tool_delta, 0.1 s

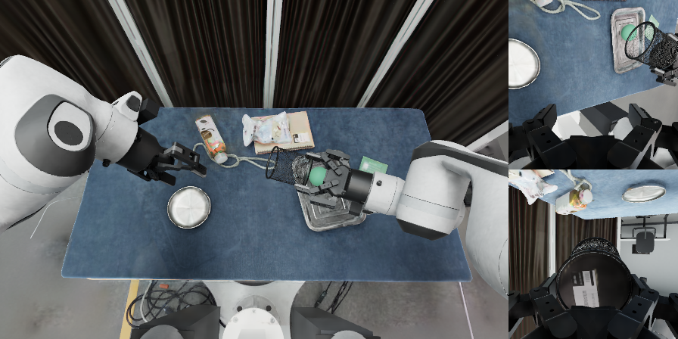R 111 627 254, -91 17 37, -37 0 -93, 79. L -152 539 206, 53 84 -10, 85 -53 1, 85. Camera 854, -2 92 38, 100 2 0

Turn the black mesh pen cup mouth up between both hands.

R499498502495497499460 L510534527493505475500
